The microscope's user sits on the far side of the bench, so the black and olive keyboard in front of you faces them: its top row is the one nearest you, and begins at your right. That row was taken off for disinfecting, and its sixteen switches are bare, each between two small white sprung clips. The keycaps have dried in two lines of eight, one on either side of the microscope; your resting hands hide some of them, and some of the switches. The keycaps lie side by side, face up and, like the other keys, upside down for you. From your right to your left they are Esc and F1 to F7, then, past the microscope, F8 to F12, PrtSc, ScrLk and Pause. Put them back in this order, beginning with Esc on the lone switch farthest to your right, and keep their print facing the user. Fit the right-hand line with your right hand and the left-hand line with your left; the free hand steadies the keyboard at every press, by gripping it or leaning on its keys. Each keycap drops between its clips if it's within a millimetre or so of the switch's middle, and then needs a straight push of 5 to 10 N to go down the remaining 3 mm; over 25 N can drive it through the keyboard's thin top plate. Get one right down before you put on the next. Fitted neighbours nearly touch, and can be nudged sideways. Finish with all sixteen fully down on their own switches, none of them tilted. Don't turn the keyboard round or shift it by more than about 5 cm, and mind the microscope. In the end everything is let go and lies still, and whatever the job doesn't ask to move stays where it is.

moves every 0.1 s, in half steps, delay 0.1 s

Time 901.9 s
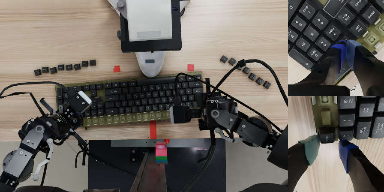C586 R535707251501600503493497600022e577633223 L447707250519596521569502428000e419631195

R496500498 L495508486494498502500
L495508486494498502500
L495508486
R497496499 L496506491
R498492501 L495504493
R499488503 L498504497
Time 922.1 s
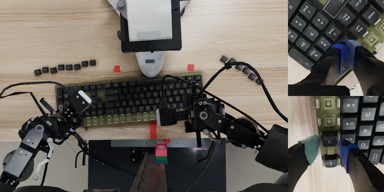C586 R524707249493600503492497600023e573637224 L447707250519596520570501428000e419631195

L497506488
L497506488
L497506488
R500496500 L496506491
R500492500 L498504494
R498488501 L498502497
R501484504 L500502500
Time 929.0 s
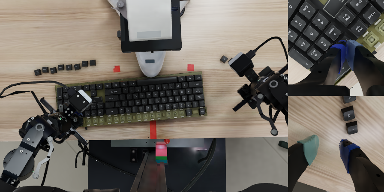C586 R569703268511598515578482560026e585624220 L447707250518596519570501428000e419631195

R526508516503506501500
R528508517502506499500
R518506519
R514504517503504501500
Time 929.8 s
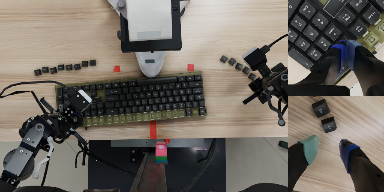C586 R575706271512598515580481557026e584625221 L447707250518596519570501428000e419631195

R499512506496488501500
R498510504497490502500
R497506502
hold
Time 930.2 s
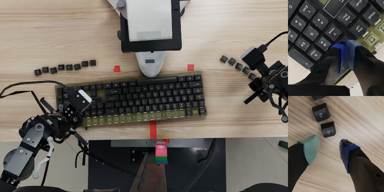C586 R576708272510598514577483562026e583626222 L447707250518596519570501428000e419631195

R497500502
R497498502
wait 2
R499510503497488499500
R499518503493478500500
R498522501493480500500
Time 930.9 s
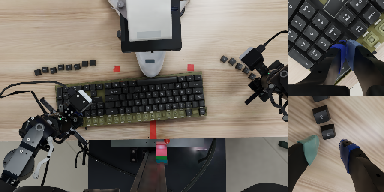C586 R575709272509599513573484567026e583626223 L447707250518596519570501428000e419631195

R501520502493484500500
R502514499494490499500
R502508499497494499500
hold
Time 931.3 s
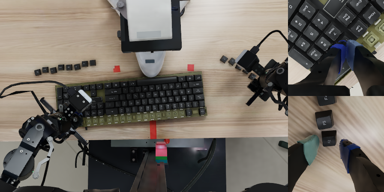C586 R575712272508599510565487575026e581628225 L447707250518596519570501428000e419631195

hold
R498500501500500500485
R498500501500500500485
R498500501500500500491
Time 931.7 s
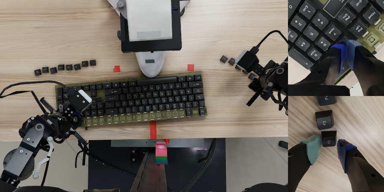C586 R575713272508599510565487575018e581628225 L447707250518596519570501428000e419631195

hold
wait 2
R500484500500500500507
R500466500
R482448491503492501500
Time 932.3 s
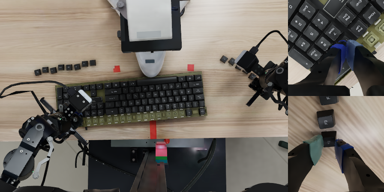C586 R575711271508599508564488576015e582627224 L447707250518596519570501428000e419631195

R467440484504484502500
R443460473503478505500
R435478469504476502500
R430488465504474502500
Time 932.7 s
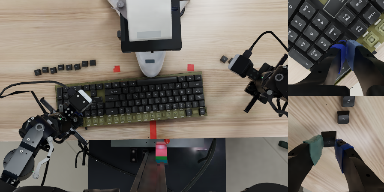C586 R567703269506599512556487582015e585622222 L447707250518596519570501428000e419631195

R458494473501484502500
R459498472501484502500
R451498471503480501500
R428498462501474504500
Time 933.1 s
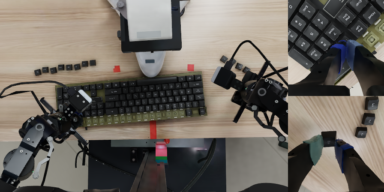C586 R558701264504599515545484588015e585623220 L447707250518596519570501428000e419631195

R449498474501482504500
R448498477502482503500
R443500476504478502500
R419500466502474506500
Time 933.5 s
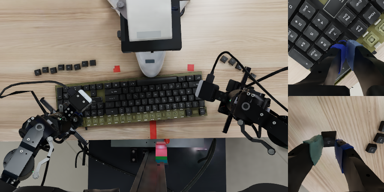C586 R546701259500598518529483594015e584625220 L447707250518596519570501428000e419631195

R445500477501484504500e486524493
R448500477501484504500e483526492
R442500479502480503500
R425498476502476506500
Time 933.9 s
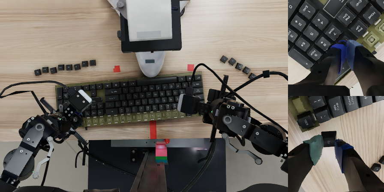C586 R536702255497598519519482597015e581630220 L447707250518596519570501428000e419631195

R447500478499482503500
R459500482501490502500
R464500486
R461498485
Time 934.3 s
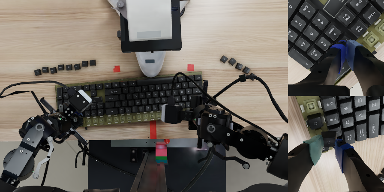C586 R527702252494598520509481598015e577634220 L447707250518596519570501428000e419631195

R468500485498498501500
R476500490
R482500491
R488500493500498500500e491512487
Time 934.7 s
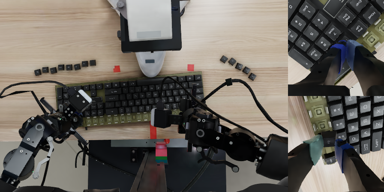C586 R520701250493598519508481598015e573638221 L447707250518596519570501428000e419631195

R494506495494494499500e490512492
R497512495488490496500
R503514501488490493500
R502512506491490494500
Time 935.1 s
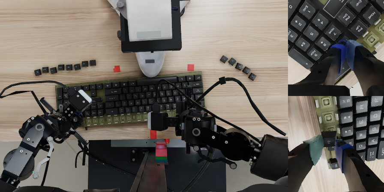C586 R519703249494599513501487599015e571640221 L447707250518596519570501428000e419631195

R502506503495494496500
hold
hold
hold
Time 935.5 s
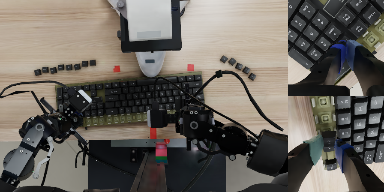C586 R519704249495599511498489599015e570640222 L447707250518596519570501428000e419631195

R498502494496502498500
R495502493493502497500
R493502497
R498502501497498499500
R501504502496496498500
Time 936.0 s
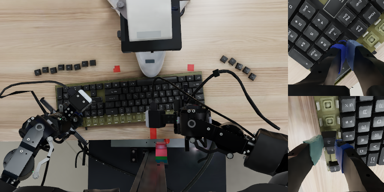C586 R519705248496600507498493600015e569641223 L447707250518596519570501428000e419631195

R500506500495496496500
R500504500 L498502497
R500502500497498499500 L498504494
R500502500497496499500 L497504492
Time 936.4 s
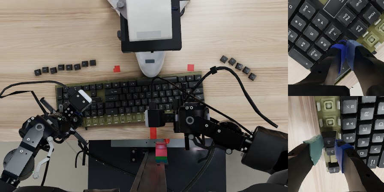C586 R519705248498600505496495600015e568641224 L447707250518596519570501428000e419631195

R500504500498496497500 L496506491
R500504500 L495506489
R500506500 L497506488
R500506500 L497506488
